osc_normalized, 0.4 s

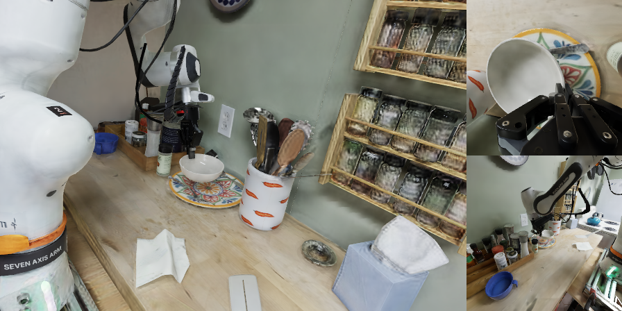R 497 197 107, -2 -32 -95, 8 94 -32, 7. Camera -84 -513 495, 69 62 -37, 71 -68 17

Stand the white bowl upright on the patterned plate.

[0.114, 0.023, -0.107, 0.002, 0.008, 0.057, 1.00]
